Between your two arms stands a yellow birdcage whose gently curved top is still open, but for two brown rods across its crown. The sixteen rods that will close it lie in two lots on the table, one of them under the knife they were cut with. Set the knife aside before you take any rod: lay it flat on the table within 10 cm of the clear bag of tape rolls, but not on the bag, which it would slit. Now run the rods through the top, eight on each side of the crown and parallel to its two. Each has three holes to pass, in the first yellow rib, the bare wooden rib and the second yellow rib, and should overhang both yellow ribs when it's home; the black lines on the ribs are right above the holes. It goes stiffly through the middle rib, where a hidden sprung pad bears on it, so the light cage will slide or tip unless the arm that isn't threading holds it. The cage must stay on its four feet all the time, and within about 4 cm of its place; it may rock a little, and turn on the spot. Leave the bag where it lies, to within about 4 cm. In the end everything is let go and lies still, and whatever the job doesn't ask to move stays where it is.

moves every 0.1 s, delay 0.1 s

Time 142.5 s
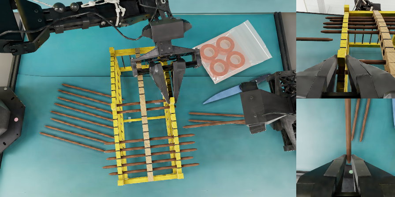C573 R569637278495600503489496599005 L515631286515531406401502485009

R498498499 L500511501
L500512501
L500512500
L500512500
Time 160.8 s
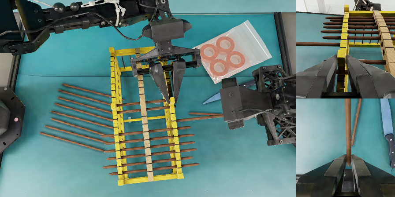C573 R562637281500600507489493599005 L515631286515531406401502485009

L500511501
L500511501
L500511501
L500511501
L500511500
L500511501
L500511501
L500511501
L500511501
L500511501
L500512500
L500511500
R494501499 L500511501
R487501498 L500512500
R479501497 L500512501
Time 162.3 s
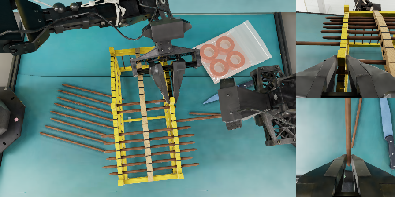C573 R561637281500600507489493599005 L515631286515531406401502485009

R476501496 L501512501
R475500497 L500512500
R475500498 L500512501
R480500498 L500512500
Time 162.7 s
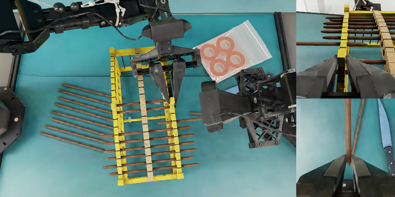C573 R553638280501600507489493599005 L515631286515531406401502485009

R485499499 L500511501
R489499499 L500511500
R490499499 L500512501
R491500499 L500512501
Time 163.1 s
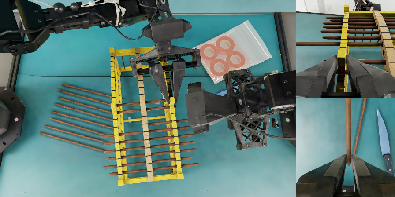C573 R548638280501600507489493599005 L515631286515531406401502485009

R492499499 L500512501
R495499500 L500512501
R497498500 L500512501
R498498500 L500512501
